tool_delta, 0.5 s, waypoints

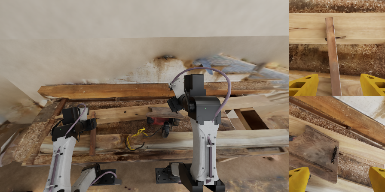R 174 455 349, 2 74 68, 88 -34 34, 74. L -348 660 319, -8 82 57, 99 1 13, 53. Camera 871, 0 78 63, 100 0 0

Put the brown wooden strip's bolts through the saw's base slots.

R563430436478526464499 L462487544508512493499
